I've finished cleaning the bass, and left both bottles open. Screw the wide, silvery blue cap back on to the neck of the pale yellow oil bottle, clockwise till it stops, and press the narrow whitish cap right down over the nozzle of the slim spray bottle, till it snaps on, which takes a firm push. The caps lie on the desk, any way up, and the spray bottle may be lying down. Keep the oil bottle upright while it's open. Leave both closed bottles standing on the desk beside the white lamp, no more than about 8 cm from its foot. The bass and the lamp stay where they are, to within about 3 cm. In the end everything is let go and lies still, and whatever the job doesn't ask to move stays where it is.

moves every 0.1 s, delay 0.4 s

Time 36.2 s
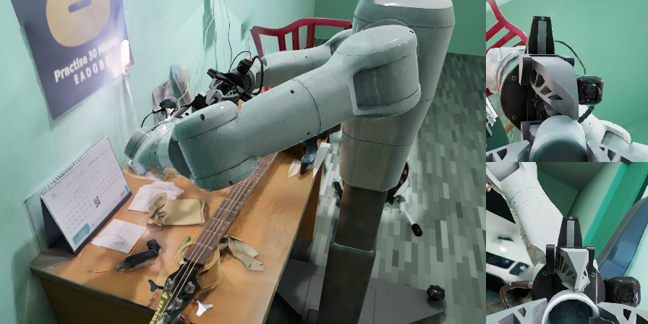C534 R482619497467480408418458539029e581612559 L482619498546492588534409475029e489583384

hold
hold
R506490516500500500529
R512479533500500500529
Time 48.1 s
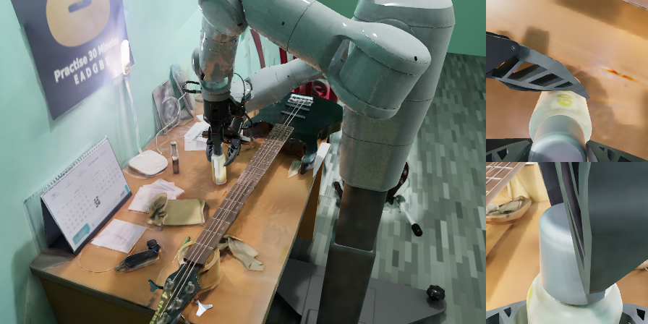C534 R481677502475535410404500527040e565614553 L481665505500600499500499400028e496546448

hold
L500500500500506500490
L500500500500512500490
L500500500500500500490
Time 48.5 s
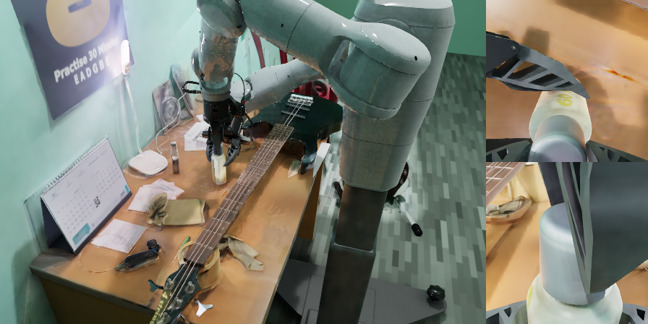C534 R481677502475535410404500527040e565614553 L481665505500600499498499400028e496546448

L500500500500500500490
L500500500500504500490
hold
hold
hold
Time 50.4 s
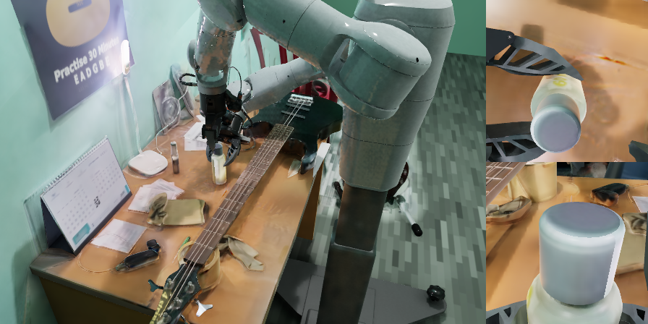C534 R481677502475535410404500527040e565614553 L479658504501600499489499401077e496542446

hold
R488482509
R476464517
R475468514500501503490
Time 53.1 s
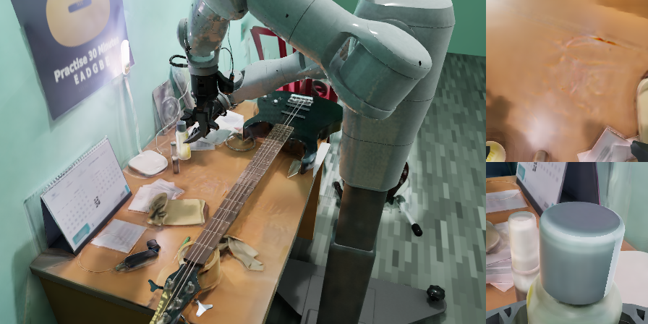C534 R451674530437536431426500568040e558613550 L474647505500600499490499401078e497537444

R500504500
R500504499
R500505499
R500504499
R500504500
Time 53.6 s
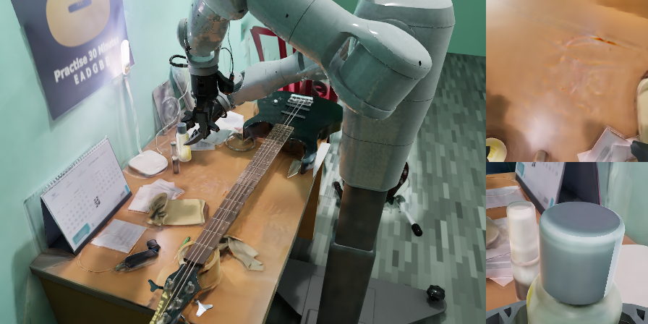C534 R452676530437536431427501568040e557613549 L474647505500600499490499401078e497537444

R500500500
hold
hold
hold
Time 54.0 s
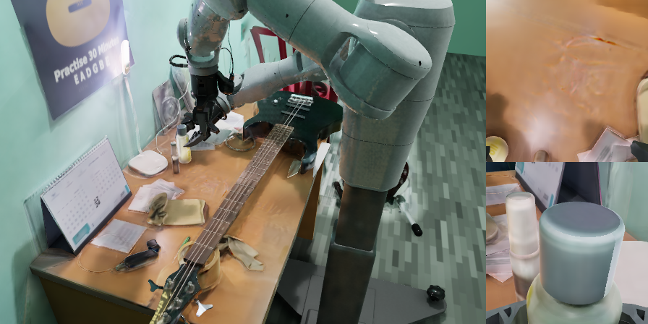C534 R451677530437536431427500568040e555613548 L474647505500600499490499401078e497537444

R500501500500500500528
R500501500500500501528
R500500500500500501523
hold
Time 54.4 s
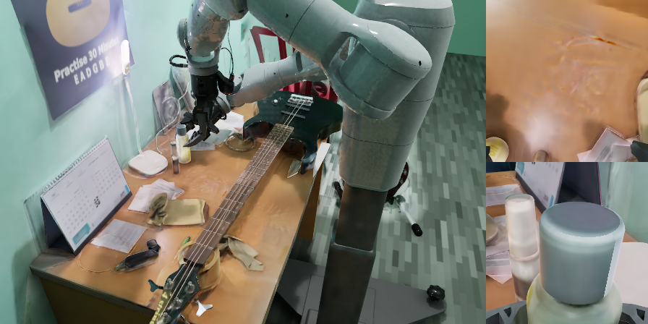C534 R451677529437536431427500568040e555613548 L474647505500600499490499401078e497537444

hold
hold
hold
R506490507500500500512
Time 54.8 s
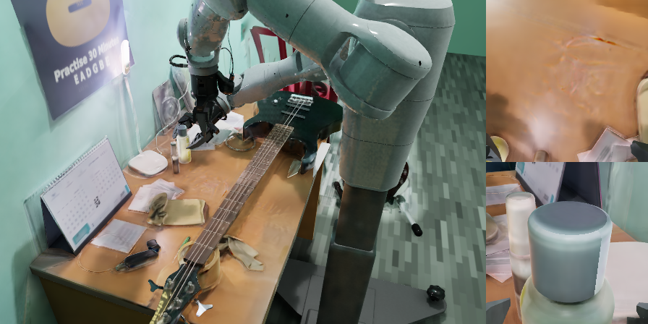C534 R451677530437535431426500568067e555613548 L474647505500600499490499401078e497537444

R513480514500500500512
R520468524500500500506
R525462527
R516476517
R506493504
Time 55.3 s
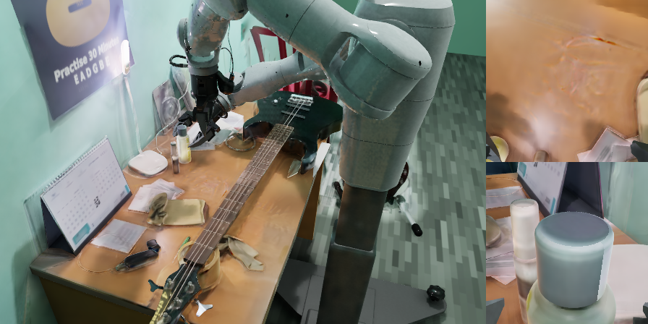C534 R453675531437535431426500568076e558613550 L474647505500600499490499401078e497537444

R501500497
hold
hold
hold
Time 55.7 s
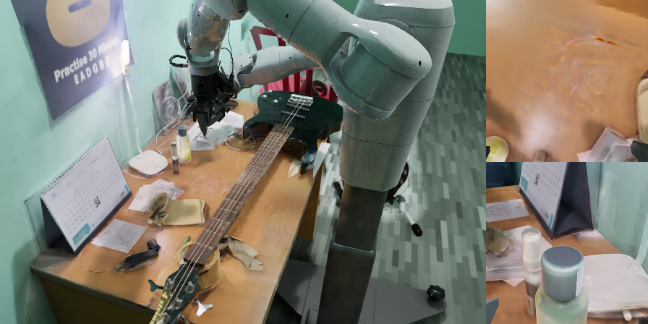C534 R460664539436535431427500568079e569609558 L474647505500600499490499401078e497537444

hold
hold
hold
hold
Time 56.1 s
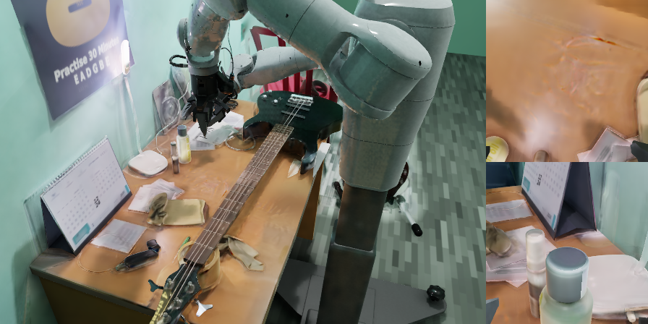C534 R460664539437535431426500568079e569610558 L474647505500600499490499401078e497537444

hold
hold
hold
hold
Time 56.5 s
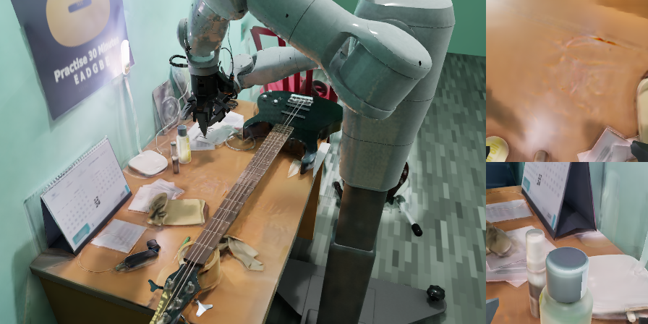C534 R460664539437535431426500568079e569610558 L474647505500600499490499401078e497537444

hold
hold
hold
hold
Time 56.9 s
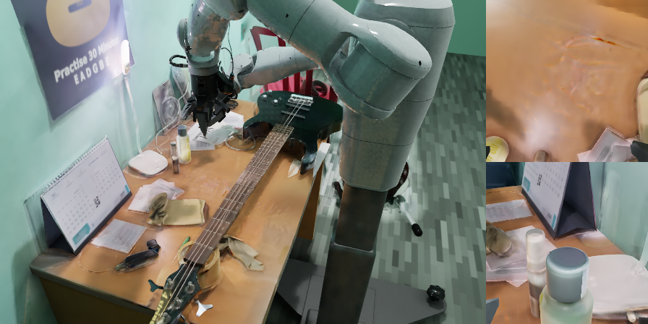C534 R460664539437535431426500568079e569610558 L474647505500600499490499401078e497537444

done
